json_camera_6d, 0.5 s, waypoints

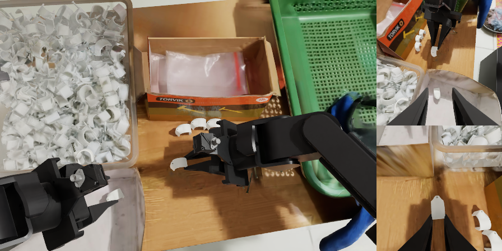R 5 64 683, -81 23 54, -7 -95 30, 15. L -117 94 557, 60 -5 80, 38 90 -23, 32. Camera 709, 9 -30 -95
{"right": {"position": [0.005, 0.064, 0.683], "rotation": [-0.587, -0.202, -0.784, -0.069, -0.952, 0.298], "gripper": 0.015}, "left": {"position": [-0.117, 0.094, 0.557], "rotation": [0.702, -0.439, -0.560, 0.376, 0.897, -0.232], "gripper": 0.032}}

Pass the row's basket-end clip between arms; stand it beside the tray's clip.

{"right": {"position": [0.015, 0.070, 0.620], "rotation": [-0.586, -0.190, -0.788, -0.078, -0.954, 0.289], "gripper": 0.000}, "left": {"position": [-0.070, 0.082, 0.572], "rotation": [0.723, -0.336, -0.603, 0.206, 0.939, -0.275], "gripper": 0.033}}
